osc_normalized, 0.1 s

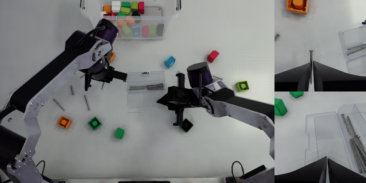R 267 -62 14, 10 68 -72, 99 -12 2, 0. L 335 122 62, 0 -1 -100, -30 -95 1, 2. Camera 119 6 751, 24 1 -97, -3 -100 -2

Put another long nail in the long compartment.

[0.000, 0.000, 0.000, 0.000, 0.000, 0.000, 0.99, -0.013, -0.092, 0.001, 0.000, -0.001, -0.284, 1.00]
